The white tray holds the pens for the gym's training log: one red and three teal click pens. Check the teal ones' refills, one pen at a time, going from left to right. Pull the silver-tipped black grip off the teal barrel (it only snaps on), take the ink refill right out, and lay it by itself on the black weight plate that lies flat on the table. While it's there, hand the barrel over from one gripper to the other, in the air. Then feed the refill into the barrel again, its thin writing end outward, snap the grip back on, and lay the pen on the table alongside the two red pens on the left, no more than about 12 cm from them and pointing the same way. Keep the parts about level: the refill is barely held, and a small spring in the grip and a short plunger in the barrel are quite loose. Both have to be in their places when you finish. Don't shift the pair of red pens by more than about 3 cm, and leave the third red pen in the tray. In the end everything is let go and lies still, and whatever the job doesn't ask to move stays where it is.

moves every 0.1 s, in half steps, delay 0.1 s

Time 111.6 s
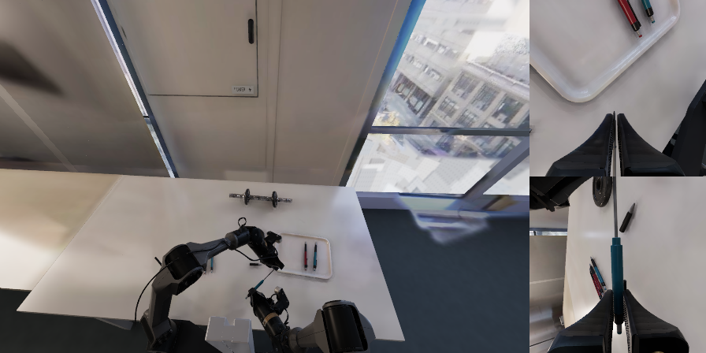C545 R490717311453548574534587465009 L516717333547586482561453436001

hold
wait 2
L515498515
L530500530
L534500534
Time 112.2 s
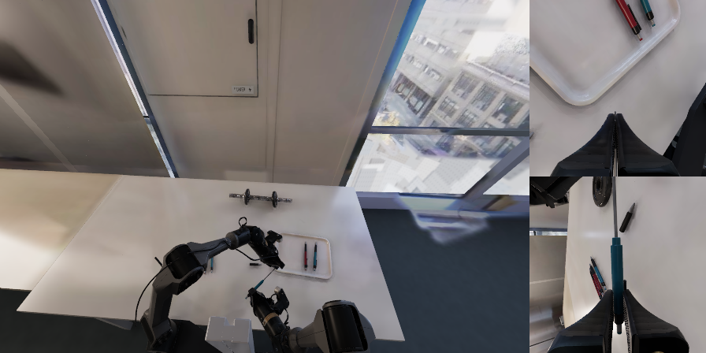C545 R490717311453548574534587465009 L518717336548586484561454435001

L530502530
L504510526502516508500
L484516527511528513500
L462520534519538517500
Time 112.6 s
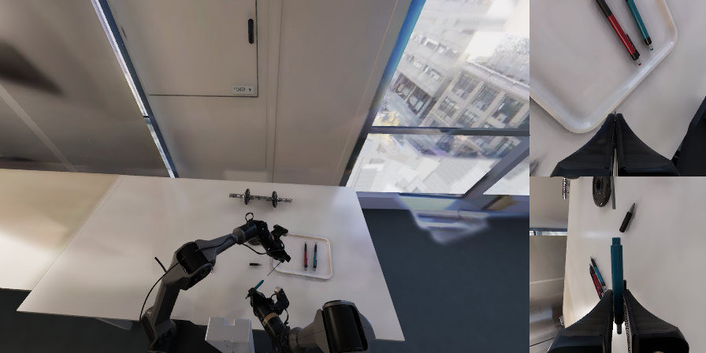C545 R490717311453548574534587465009 L522717341546588484558457431001

L448520541523542519500
L441520548523542517500
L439518550523542517500
L441516554523544515500
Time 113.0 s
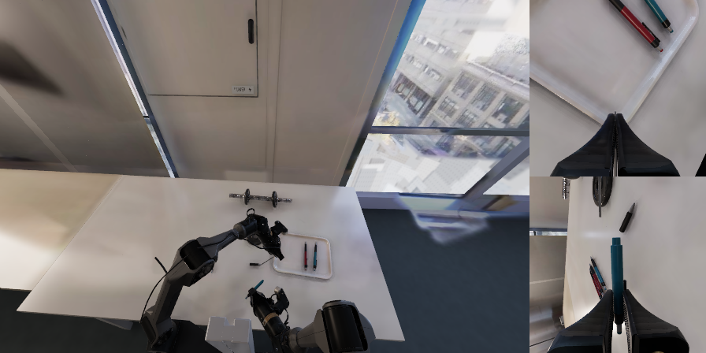C545 R490717311453548574534587465009 L515719349536593488543472414001

L443514554525544514500
L448512557525544514500
L450510561525542514500
L454508563525542512500
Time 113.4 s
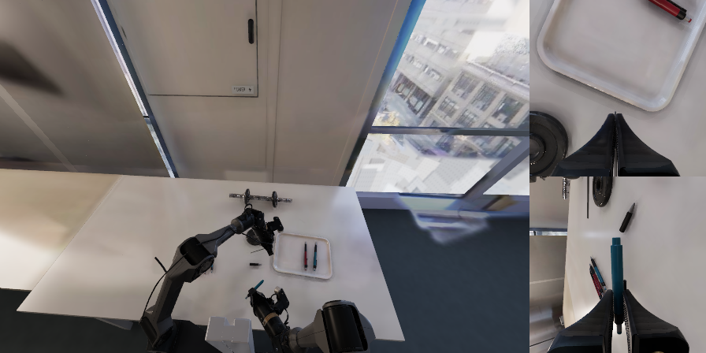C545 R490717311453548574534587465009 L507720359528596495522489403001

L454506565525542512500
L460506563523542511500
L465506556521538509500
L473506544514530507500
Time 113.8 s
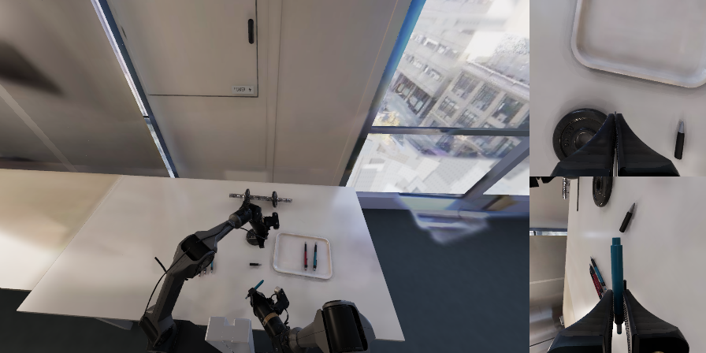C545 R490717311453548574534587465009 L503720369524597503503502400001

L478508535512526507500
L482508527512524507500
L481510523510522507500
L485510523510518505500
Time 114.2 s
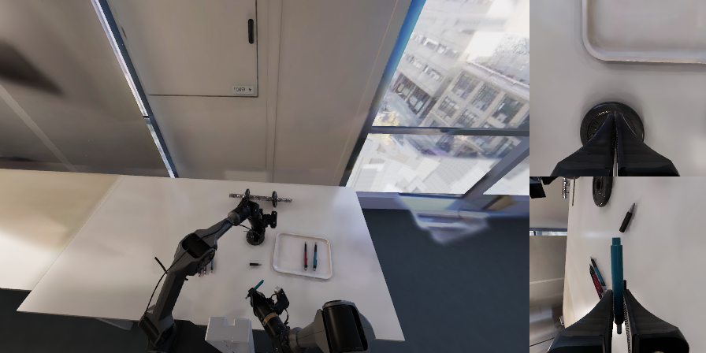C545 R490717311453548574534587465009 L500720374522597508486511402001

L487508521508514503500
L491512515504508502500
L493518508
L494522506
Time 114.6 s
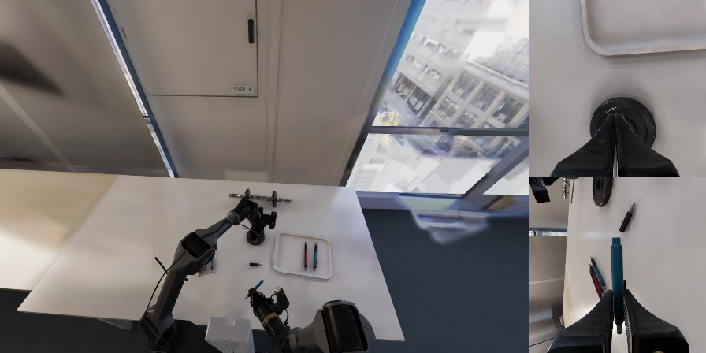C545 R490717311453548574534587465009 L499721377522597510480514403001

L494522502
L492518501
L492516499
L492514499
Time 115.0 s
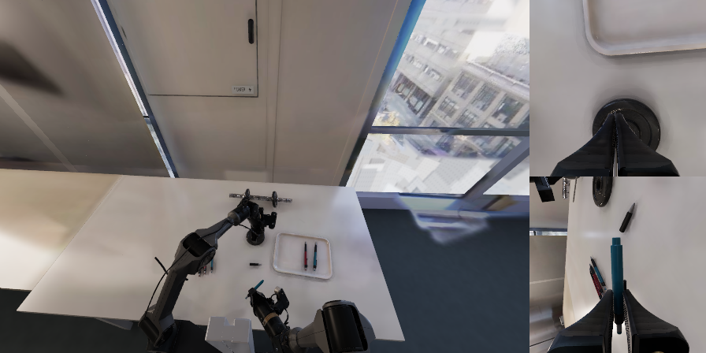C545 R490717311453548574534587465009 L499722377522597511480515403001

L492514499
L492514499
L492512499
L494508498
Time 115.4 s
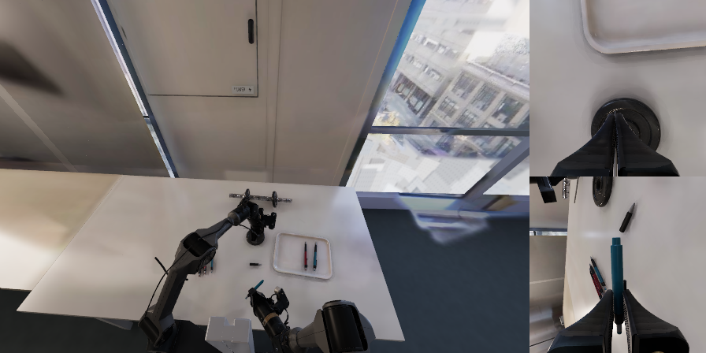C545 R490717311453548574534587465009 L498723377521597510479514403001

hold
hold
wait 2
L524508494
L539516490
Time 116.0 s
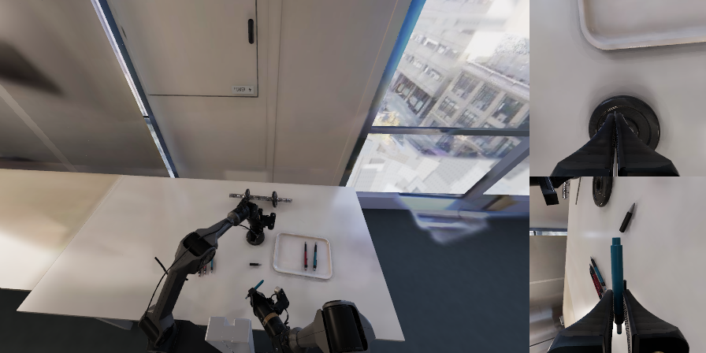C545 R490717311453548574534587465009 L498724377521597510479514403001

L547518489
L547518487
L536516492
L526514498
